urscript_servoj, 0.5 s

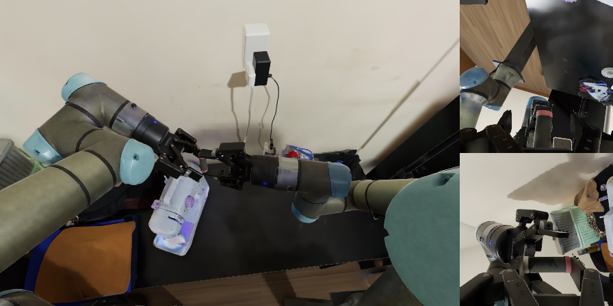R joints 95 -72 137 -235 -19 -85, 365 67 405, 24 97 -6, -25 0 -97, 57. L joints 65 -91 117 -117 -149 64, 363 77 393, -34 -78 -52, 92 -16 -36, 72. Camera 99 23 852, 55 -3 -84, -6 -100 0
servoj([1.6499, -1.2503, 2.3914, -4.0979, -0.3289, -1.4897]) # right
rq_move(89) # right
servoj([1.1384, -1.5938, 2.0414, -2.0423, -2.6001, 1.1177]) # left
rq_move(45) # left

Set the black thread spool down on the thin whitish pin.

rq_move(203) # right
servoj([1.1701, -1.5729, 2.0409, -2.0668, -2.7112, 1.2773]) # left
